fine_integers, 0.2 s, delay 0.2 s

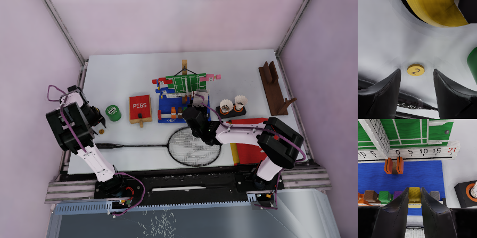R 330 -51 133, 96 -4 -28, -4 -100 1, 16. L 292 424 17, 4 0 -100, 66 -75 3, 45. Camera -184 38 978, 47 -1 -88, -4 -100 -2
33037,-5059,13310,24879,-423,18722,1565,29168,42390,1719,29277,10989,638,4492

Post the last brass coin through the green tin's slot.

33385,-5198,13228,25058,-477,18620,0,28840,42223,645,29252,11098,-51,4420
